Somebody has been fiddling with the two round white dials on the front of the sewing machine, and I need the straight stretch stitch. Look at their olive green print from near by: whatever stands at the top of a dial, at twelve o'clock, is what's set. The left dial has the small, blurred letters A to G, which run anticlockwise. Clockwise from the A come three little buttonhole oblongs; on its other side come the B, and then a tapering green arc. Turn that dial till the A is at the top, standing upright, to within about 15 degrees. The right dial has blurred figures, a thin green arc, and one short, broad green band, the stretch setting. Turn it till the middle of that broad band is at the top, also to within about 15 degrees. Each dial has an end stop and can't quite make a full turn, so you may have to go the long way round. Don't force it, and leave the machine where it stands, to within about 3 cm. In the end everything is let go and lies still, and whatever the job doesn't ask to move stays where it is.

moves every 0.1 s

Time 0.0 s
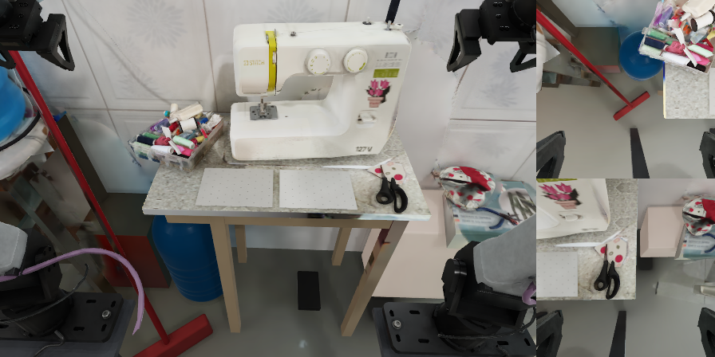C543 R580551370501588548600499500090 L408553372501589545600501496090

R490503506508500501495
R479506513515500503495
R470506518522501504492
R469498525529502505494
R471493530532504505491
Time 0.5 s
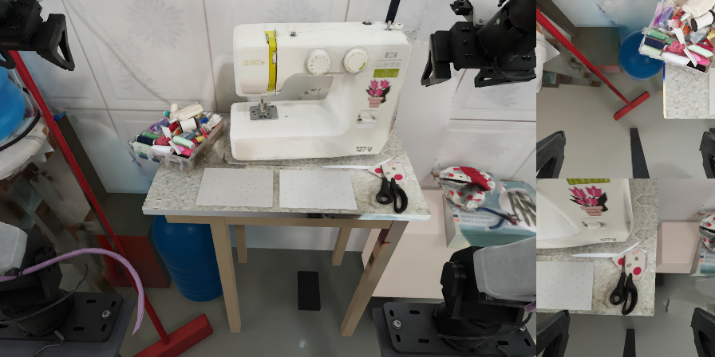C543 R570558371496580560600503503079 L408553372501589545600501496090

R472491534533505506494
R472489535534505506492
R473487536534505507494
R473485535535506508493
R473482535536506508500
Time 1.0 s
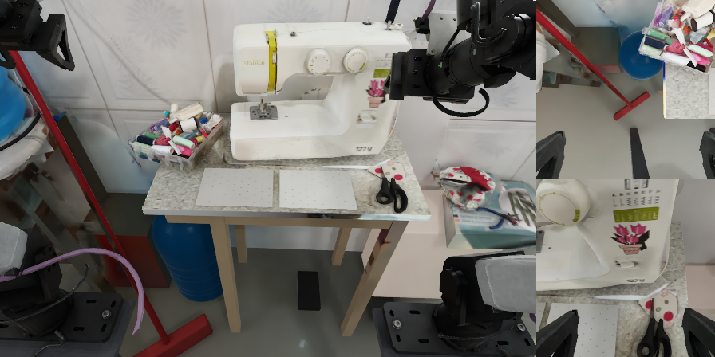C543 R557564379491559580600507505068 L408553372501589545600501496090

R483477527529506507500
R486474525528506507500
R488471523528506507500
R484479520526504507500
R489482514520504506500
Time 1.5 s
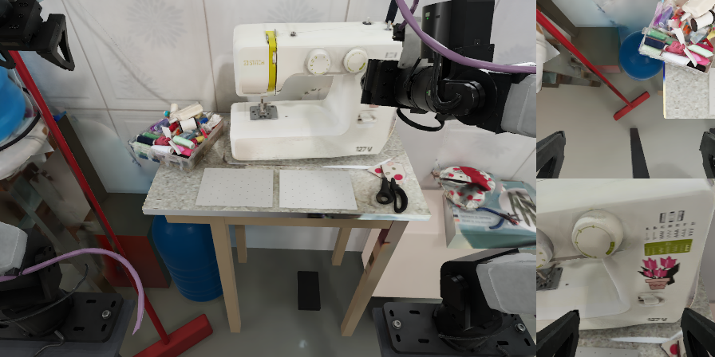C543 R549564386491538592599510506067 L408553372501589545600501496090

R492480514518504506500
R493480512517504505500
R492485511515503505500
R492489509513502505500
R493489508513502505500
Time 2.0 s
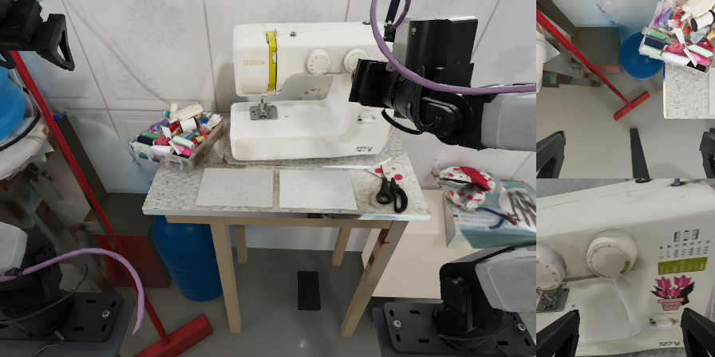C543 R546563389491525596599512506067 L408553372501589545600501496090

R493488508513502505500
R493488507513502504500
R494488506511502504500
R497487503509502504500
R499487502507501503500
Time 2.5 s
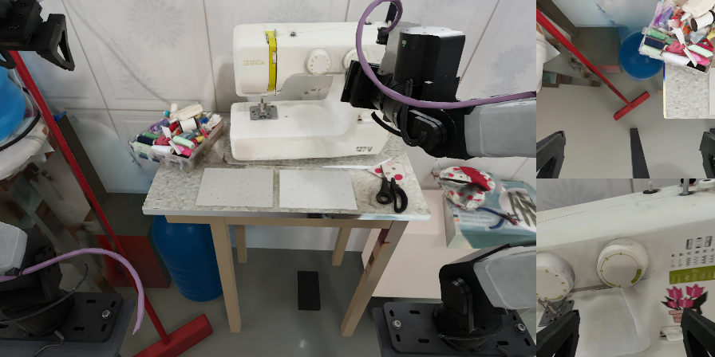C543 R543562391492517598599514506067 L408553372501589545600501496090

R500489501505501503500
R500492501504501502500
R500493500504501502500
R500494500503501502500
R500497500
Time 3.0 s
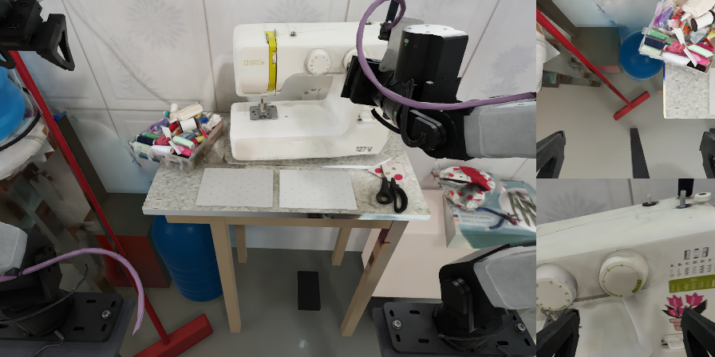C543 R544560391492514599599515505067 L408553372501589545600501496090

hold
hold
hold
hold
hold
R498503509
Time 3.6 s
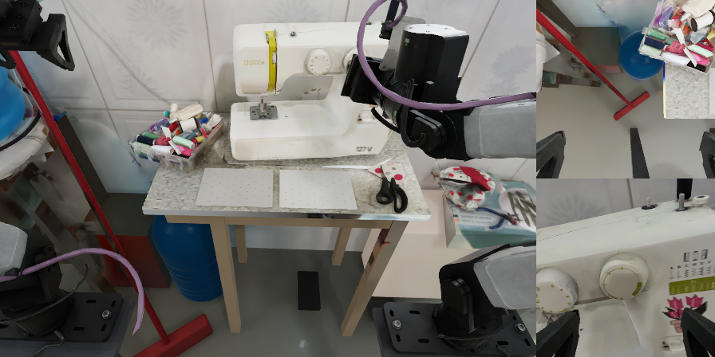C543 R544560391493513599599516505067 L408553372501589545600501496090

R497504519500499500500
R496505526
R496497529
R496485530505498502500
R496480530506498502500
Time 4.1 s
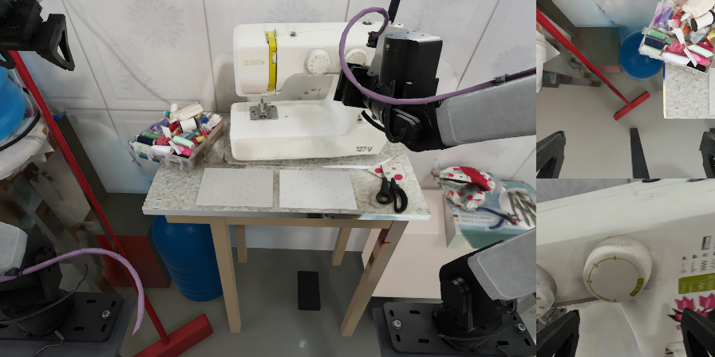C543 R543567399494518598599515504067 L408553372501589545600501496090

R496481524506498502500
R497485519505498501500
R498486512504498501495
R499486509504498500495
R499486507503499500493
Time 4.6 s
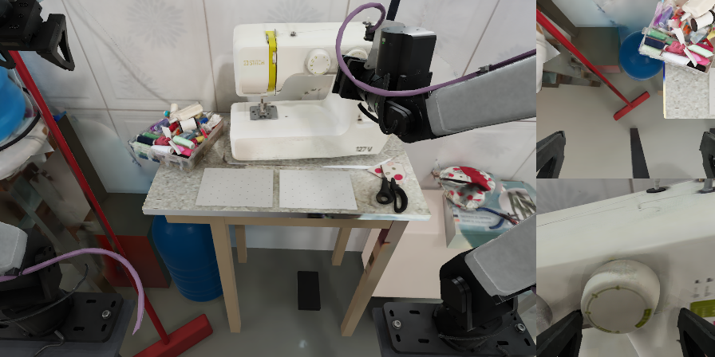C543 R542566404493516599599516505062 L408553372501589545600501496090

R499487506503499500493
R499487506503499500493
R499488505503499500493
R499491505502499500493
R500496503501499499493
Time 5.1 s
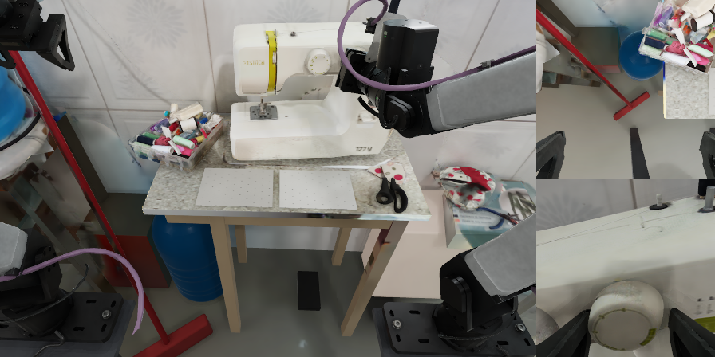C543 R542562405492513599598517506049 L408553372501589545600501496090

R500499502500499499493
R500501500500500499493
R501501500500500499493
R501501500500500499495
R501501500500500499495
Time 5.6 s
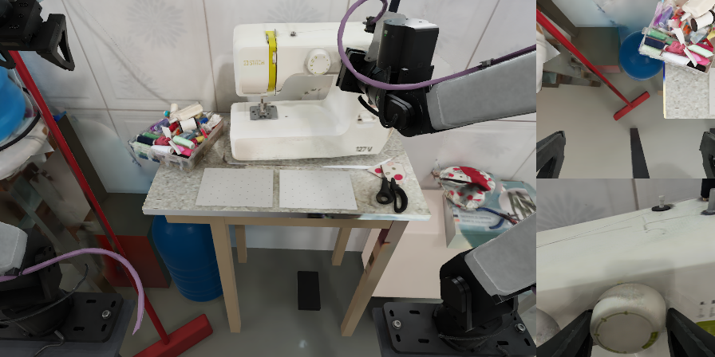C543 R542562405492513599598516506047 L408553372501589545600501496090

R501501500501498482507
R501501500502495464500
R501500500504493448500
R501500500504492439500
R501500500505492435500
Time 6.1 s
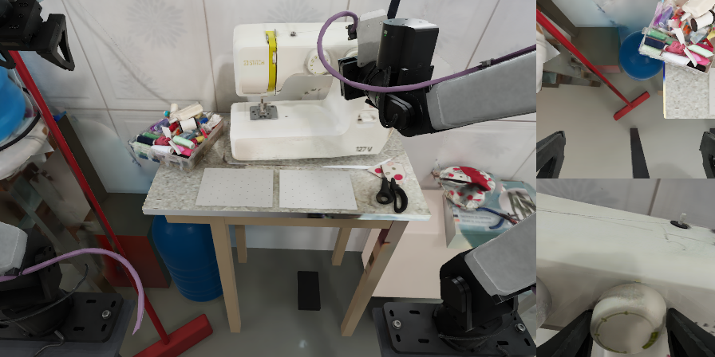C543 R541562405491513599595470512048 L408553372501589545600501496090

R501500500505491433500
R501500500505491432500
R501499500505491431500
R500499500505491431500
R500499500505491431500
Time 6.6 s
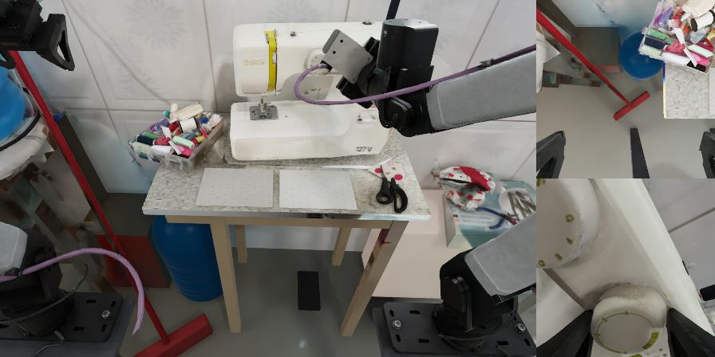C543 R541563405491514599542411517048 L408553372501589545600501496090

R500499501505491431500
R500498500505490431500
R499498500505491437500
R499498500505492443500
R499498500503494458500
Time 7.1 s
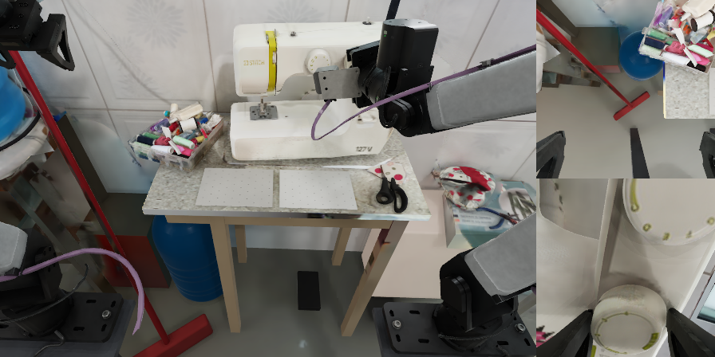C543 R541563405492515599467406512048 L408553372501589545600501496090

R499498500503495470500
R498498500502497483519
R498498499501497490519
R500497489501498495512
R501496479
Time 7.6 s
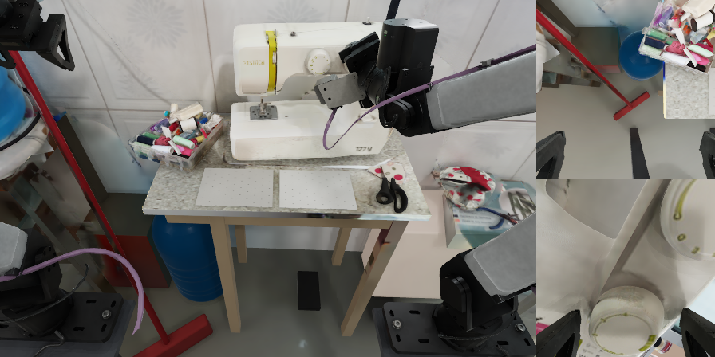C543 R540562405491515599449414508065 L408553372501589545600501496090

R494495468
R489498461
R475504468
R475508479496502499500
R480514488495505499500
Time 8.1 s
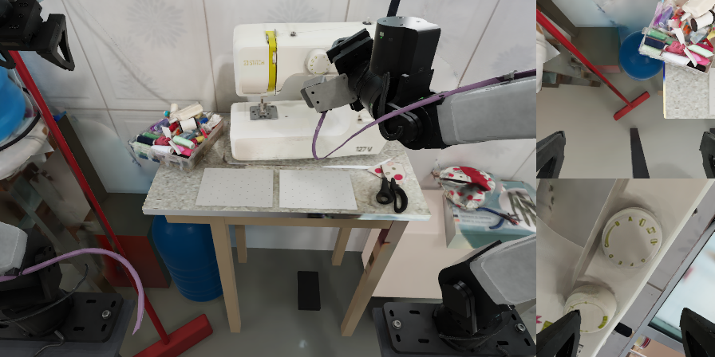C543 R531558394486511598448414502065 L408553372501589545600501496090

R486513493495506499500
R494509496496506500500
R496504499498505501500
R496503500499505501500
R492504501498503501500
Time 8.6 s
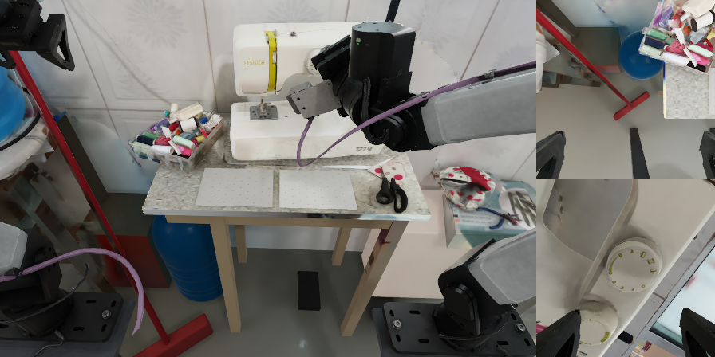C543 R526561394489514598446416506065 L408553372501589545600501496090

R491503500499503502500
R493500500500503502500
R493500500500503502500
R493500500500502503500
R495499500500502503500
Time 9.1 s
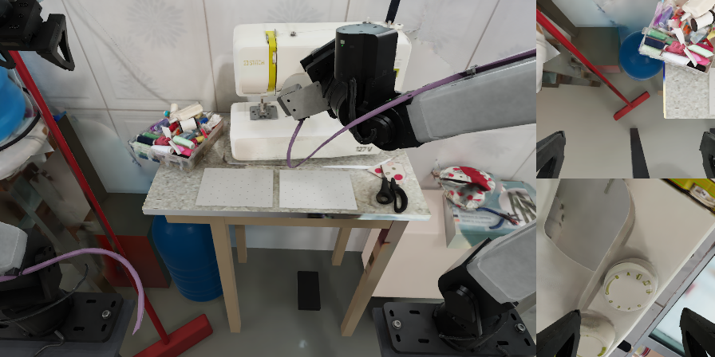C543 R523562394489515598446416507065 L408553372501589545600501496090

R497498499500502503500
R499498499500502503500
R500499499500502502500
hold
hold
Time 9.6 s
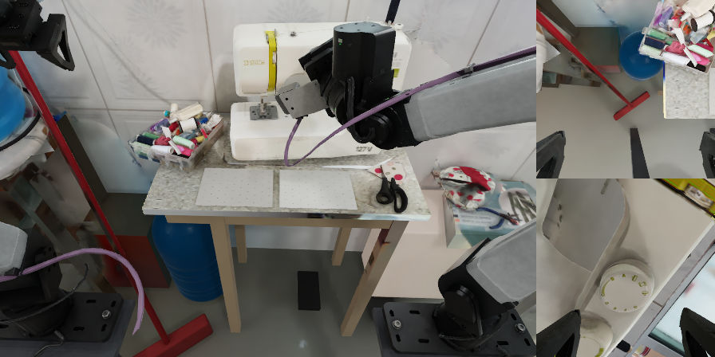C543 R522561394490515598447416507065 L408553372501589545600501496090

hold
hold
hold
hold
hold
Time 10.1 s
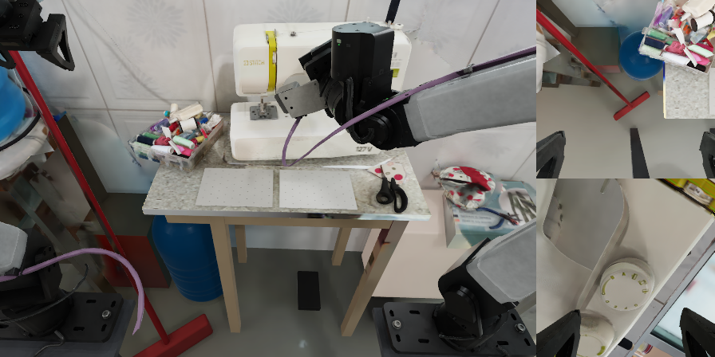C543 R522561394491515599448415508065 L408553372501589545600501496090

hold
R499502508
R498503515
R498503522
R499502523
R499499519
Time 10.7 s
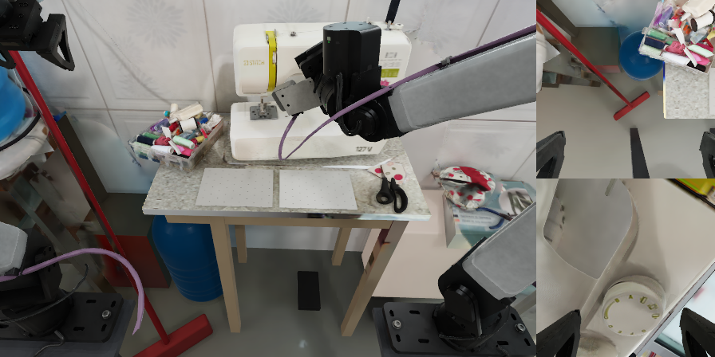C543 R522563400493517598447416511065 L408553372501589545600501496090

R498496514502498501500
R498496508502498501495
R499495505502498501495
R500496503502498501493
R501497502502498500493
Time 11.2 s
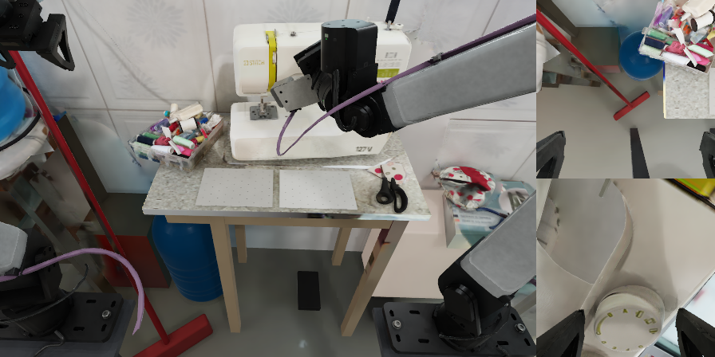C543 R521563403492516598448415510058 L408553372501589545600501496090

R501498502501499500493
R501498502501499500493
R501499501501499500493
R500499501501499500493
R500499500501499499493
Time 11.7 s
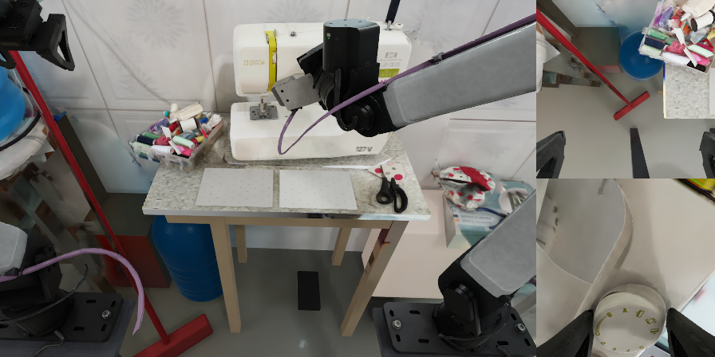C543 R521563403492515598448415509047 L408553372501589545600501496090

R499498500501499500493
R499498499501499500495
R499498499501499500495
R499498500500502518507
R499498500498504536500
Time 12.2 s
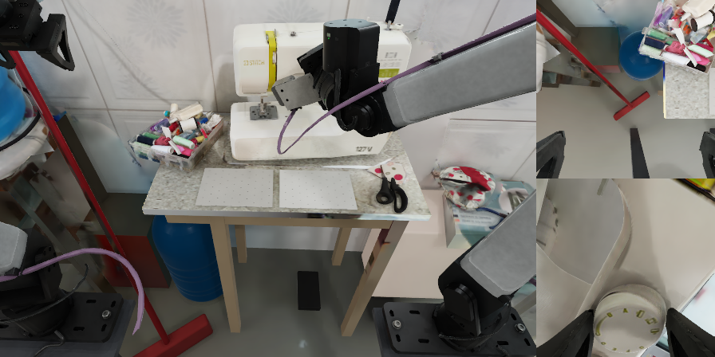C543 R521563403492515598453412510047 L408553372501589545600501496090

R499498500497507557500
R499499499496509571500
R500499499495510580500
R500499500495511584500
R500499500494511586500
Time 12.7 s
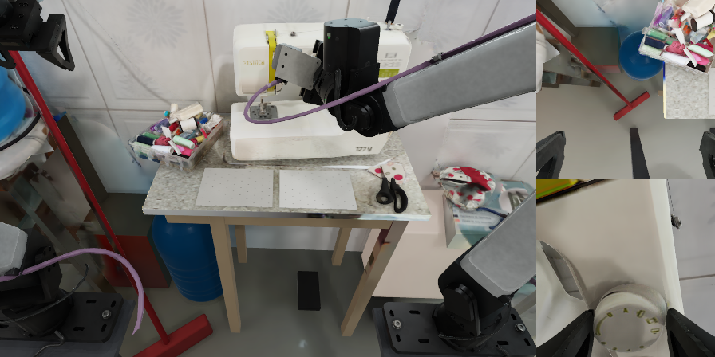C543 R521562403491514599531406516047 L408553372501589545600501496090

R501500499494511587500
R501500499494512588500
R501501499494512588500
R501501499494510578500
R501501499495509567500
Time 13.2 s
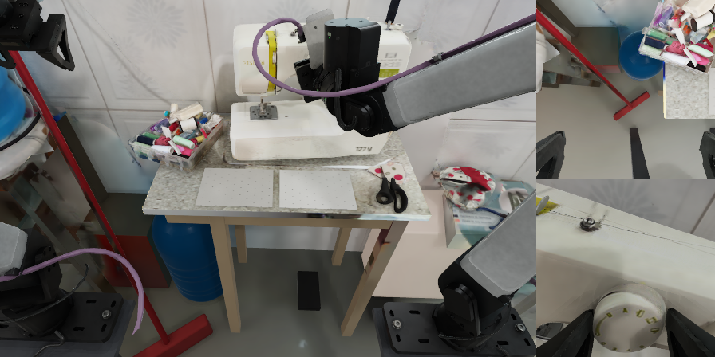C543 R522562403492513599596474511047 L408553372501589545600501496090

R500502499496506549500
R500502499497504535500
R500502498498502521519
R500502497498501513519
R501502488498501507512
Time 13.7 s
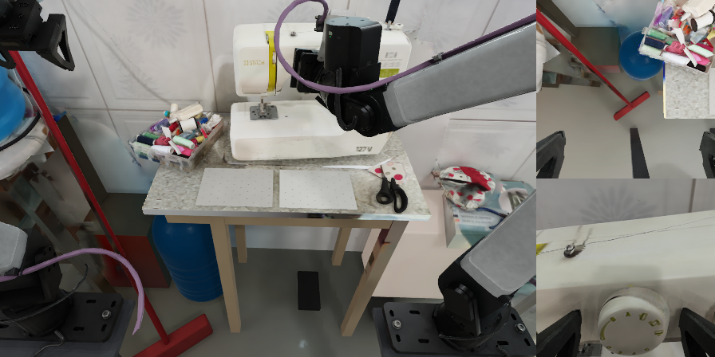C543 R522561404491511599599509508065 L408553372501589545600501496090

R504503479498502504500
R506498468498502503500
R506494463498502502500
R508493465497503501500
R510501476496504499500
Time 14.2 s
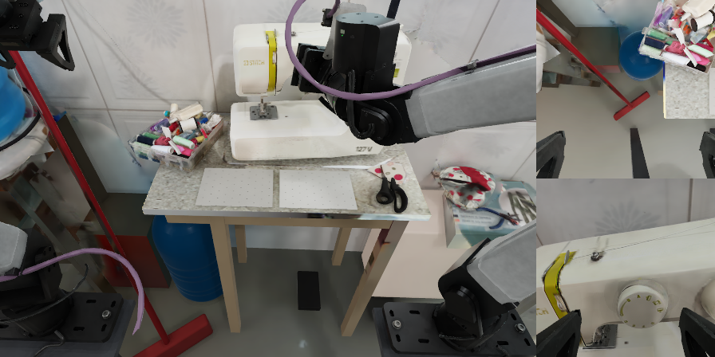C543 R521554394487507599598514511065 L408553372501589545600501496090

R510502474494505497500
R510498470493504496500
R509499473494504497500
R511502483495505498500
R510512494494505497500
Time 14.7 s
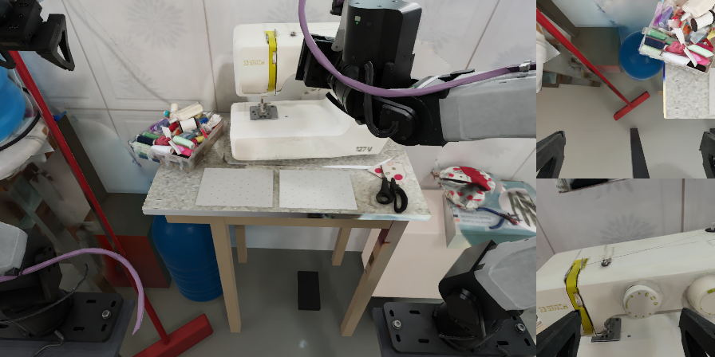C543 R523549386488507599598514511065 L408553372501589545600501496090

R507517497493504496500
R506514497494504497500
R506512497495504498500
R504509497497503498500
R503505498
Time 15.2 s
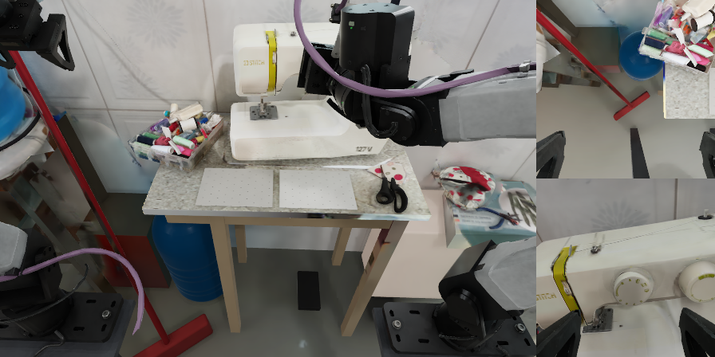C543 R524552386491512599599512507065 L408553372501589545600501496090

R502502499
R501501499
hold
hold
hold
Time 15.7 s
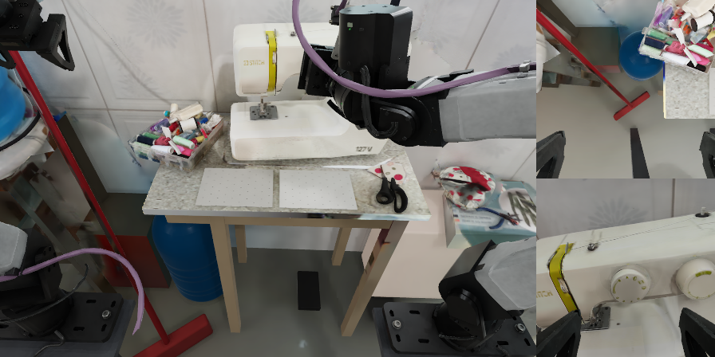C543 R524553385492513599599512506065 L408553372501589545600501496090

hold
hold
hold
hold
hold
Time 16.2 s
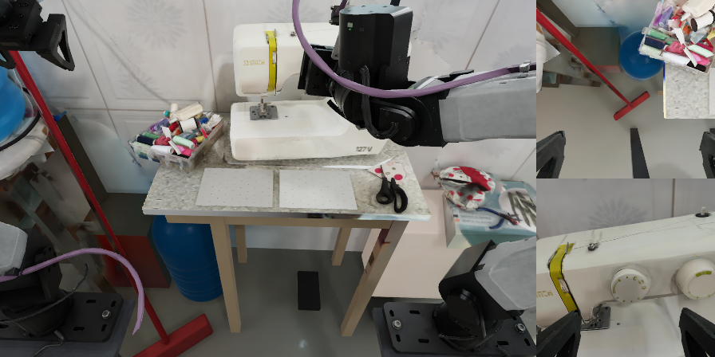C543 R524553385492513599599512506065 L408553372501589545600501496090

hold
hold
hold
hold
hold
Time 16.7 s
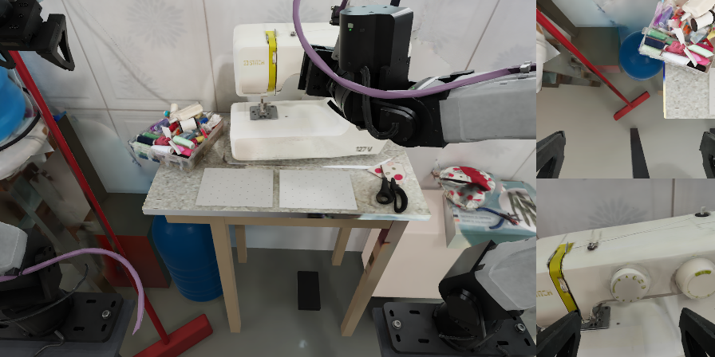C543 R524553385492513599599512506065 L408553372501589545600501496090

done
